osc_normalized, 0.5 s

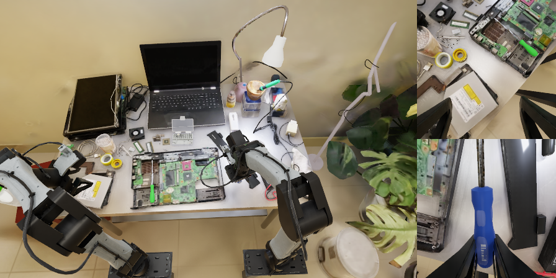R 299 -124 60, 13 4 -99, 39 -92 1, 20. L 251 414 194, 40 -41 -82, -70 -71 2, 77. Camera -84 4 904, 56 -2 -83, -3 -100 0

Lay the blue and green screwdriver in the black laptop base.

[-0.025, 0.165, 0.050, -0.006, 0.011, -0.001, 1.00, 0.000, 0.000, 0.000, 0.000, 0.000, 0.000, -0.58]
